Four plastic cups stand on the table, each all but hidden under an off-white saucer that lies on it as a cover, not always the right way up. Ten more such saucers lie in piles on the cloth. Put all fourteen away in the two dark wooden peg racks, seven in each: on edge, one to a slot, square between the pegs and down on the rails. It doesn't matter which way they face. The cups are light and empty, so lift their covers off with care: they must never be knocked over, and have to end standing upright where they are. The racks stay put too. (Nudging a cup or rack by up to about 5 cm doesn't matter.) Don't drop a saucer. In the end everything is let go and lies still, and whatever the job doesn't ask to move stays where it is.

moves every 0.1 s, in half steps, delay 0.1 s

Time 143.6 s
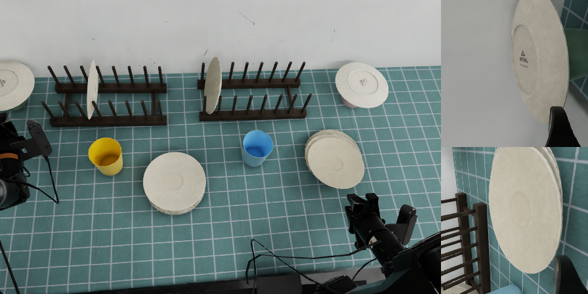C565 R592710312492562578506579438027 L385707360463532587508595469032

L488504546516502501500
L486498549512500499500
L486494547508500498500
L484492543506500498500
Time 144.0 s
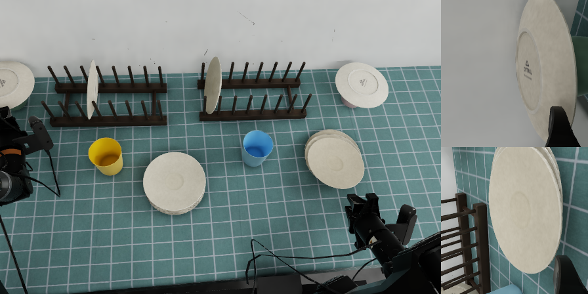C565 R592710312492562578506579438027 L383708367464525590507597476032

L486496537
L489500532
L493502522
L497502512
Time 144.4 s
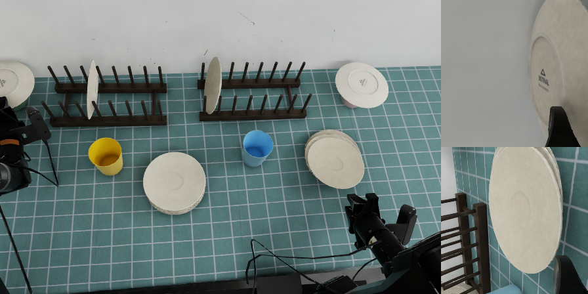C565 R592710312492562578506579438027 L381708372464524590506597477032

L500502504498500496468
L500500502498500496468
L500500502500500498482
L502508498496500496489
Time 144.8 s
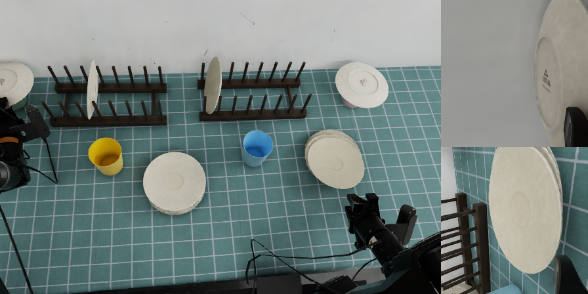C565 R592710312492562578506579438027 L380706373464522591506598479011

L504512498496500496490
L504514498494500496490
L504508498498500496490
L504502498500500498490
R500506506504498502500 L502494500504500498490
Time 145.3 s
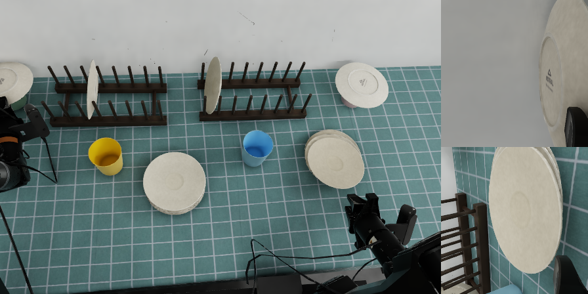C565 R592710312492562578506579438027 L380705373463521591506598480010

R499510512508496504500 L502488500506500500491
R501512518510496504500 L504488500506500500491
R507512522512498505500 L502486500506500500492
R513512527512498503500 L502484502508500502492
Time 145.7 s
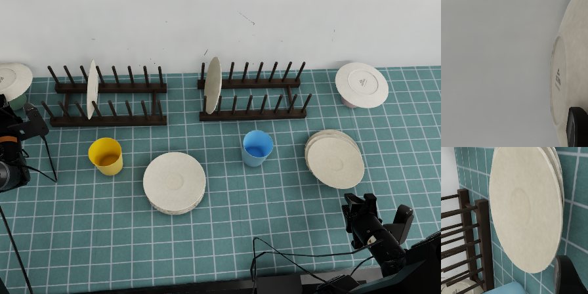C565 R591713314488558580502581441027 L380703373463516591504599484007

R515512533512498499500 L502482504510500502493
R514510537510500496500 L502476506510500502493
R514508537508500496500 L500472506508500502494
R512502537506500496500 L500464506506500500495
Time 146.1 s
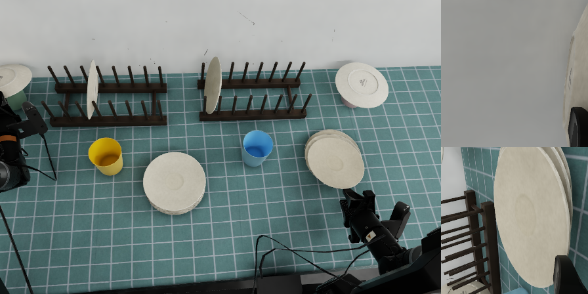C565 R592715319487554583501584445027 L380700374463512592503599489005

R509498532 L502458504
R507496526 L502462504
R507494520 L502460502
R505494514 L502456502506500502496
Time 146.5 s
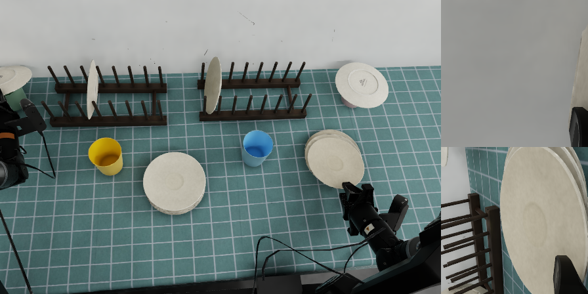C565 R593716322487554583503584446027 L380698374463513592503599487004

R505496512 L502452504508500502496
R506496510 L502448504508500504496
R507494512 L500444504510500504496
R507494512 L500440504512500505496
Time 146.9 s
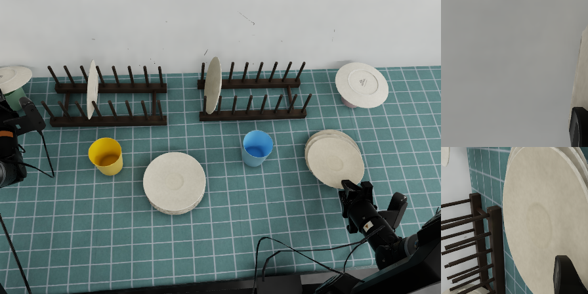C565 R592715324487553584502584446027 L380696374464515592504599485004

R508494510 L500444504512500503496
R508496506 L500450504512500503496
R510496504 L500456504512500505496
R510496504 L498458504512500505496
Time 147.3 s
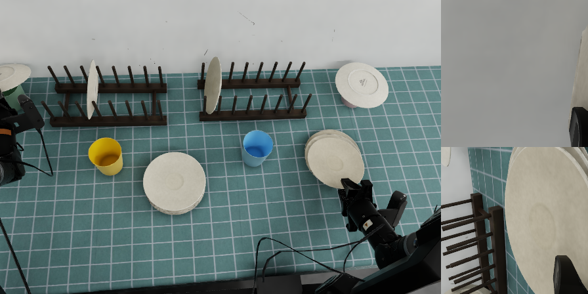C565 R592715324487553584502585447027 L380694374464515592504599485004

R508496504 L498458504512500505496
R506498504 L498458504512498505496
R504500502 L498462504510498502496
L500470504508500502496
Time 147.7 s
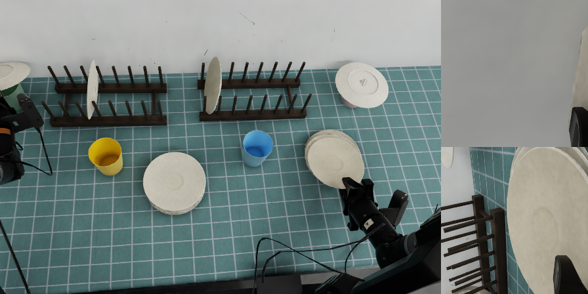C565 R593715325487553584502585447027 L380692374464514592503599486004

L498478504508500502496
L500488504
L500494502
hold
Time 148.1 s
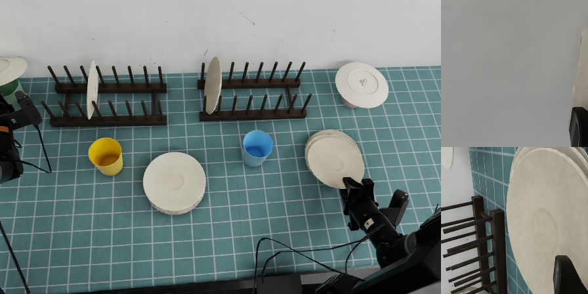C565 R593715325488553584503585447027 L380689374463510593502600491004

hold
hold
R500498500500500500473 L496490494498500492496
R500498500500500500473 L490476490499498484496
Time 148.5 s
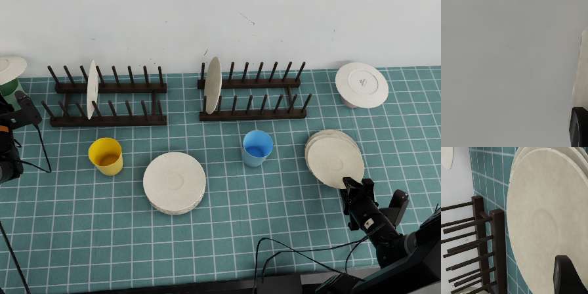C565 R593715325488553584503585447013 L380688374463509593502600491004

R500498500500500500487 L485466483495498470496
L483464479492498462496
R498486500 L487470481488498453496
R498476498 L493476488486498451496
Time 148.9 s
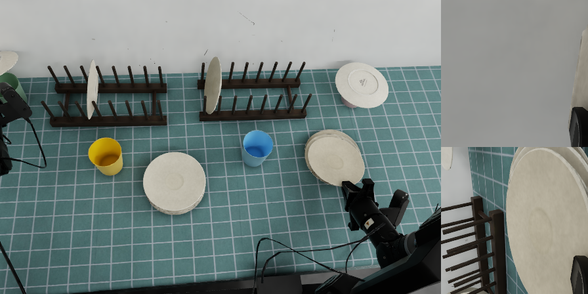C565 R594714325488554584503584446004 L377681372464517592521597490004

R498466496 L498478494486496449496
R496462496 L502482498486496449496
R498456496 L506484498486494451496
R498450498 L506484498486492451496
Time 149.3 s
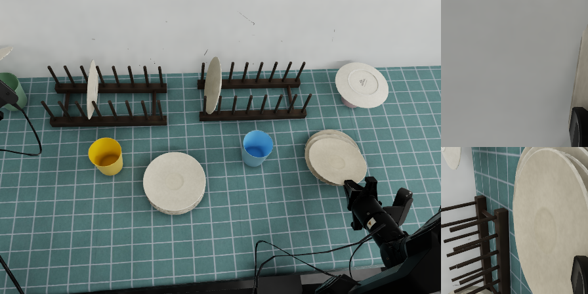C565 R593710324488555583503584445003 L377677372468530590543589486004

R500464500 L512486499484490451496
R500478500 L514486499484488451496
R502488502 L522488499484486451496
R502490504 L526488499484484451496
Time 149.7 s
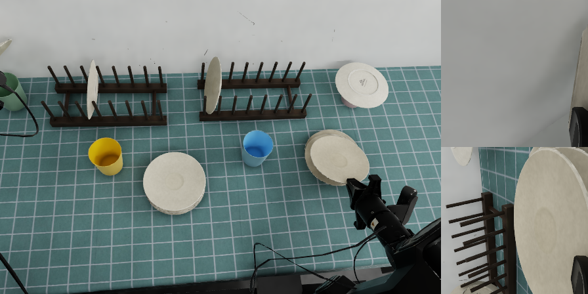C565 R593706323488555583503583445003 L378672373472545585567572484004

R502490504 L536488500484480451496
R502490504 L540486498484478453496
R502492504 L540486496482476457496
R500492504 L540488496482474459496
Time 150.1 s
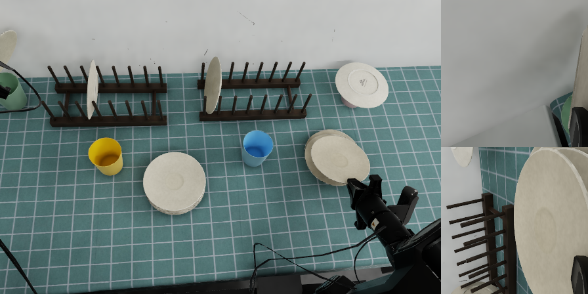C565 R593706324488555583503583445003 L384669374475556579585552489004

R498494504 L546492494482472459496
R498496502 L546498494482470459496
L548504492480468461496
L548506490480468463496
